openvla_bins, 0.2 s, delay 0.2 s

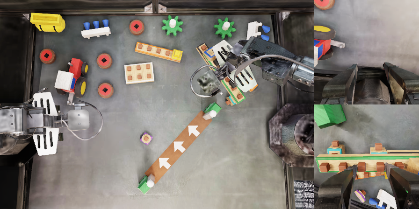R 211 -93 788, 2 13 99, -54 -83 12, 45. L -276 57 721, 1 13 99, 13 98 -13, 45. Camera 861, -1 -12 -99

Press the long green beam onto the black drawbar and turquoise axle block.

129 128 129 128 128 128 0 128 128 128 128 128 128 179
